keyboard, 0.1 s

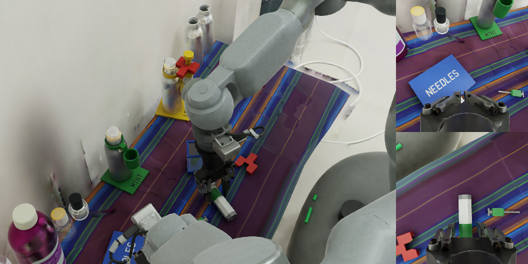R 45 1048 639, 8 99 -12, -83 0 -56, 40. L -103 1006 484, -24 89 39, 76 -8 64, 5. Camera 1068, 0 78 62, 100 0 0

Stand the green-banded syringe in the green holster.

R> x40
